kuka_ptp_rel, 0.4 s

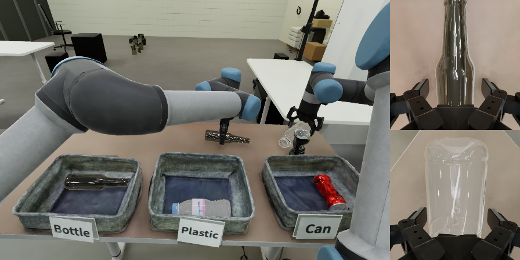R joints -198 -54 87 -124 -90 32, 687 -496 47, 0 -1 -100, -77 -64 0, 85. L joints -229 -31 46 -105 -90 53, 655 -137 27, -1 1 -100, -98 21 1, 76. Camera -59 9 552, 83 -2 -56, -1 -100 2

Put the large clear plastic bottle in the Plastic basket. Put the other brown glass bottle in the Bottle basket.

R: PTP_REL {A1 -0.01, A2 -0.09, A3 0.04, A4 0.03, A5 0.00, A6 -0.01}
R: GRIP(84.9)
L: PTP_REL {A1 0.02, A2 0.07, A3 -0.19, A4 0.11, A5 0.00, A6 0.02}
L: GRIP(75.7)
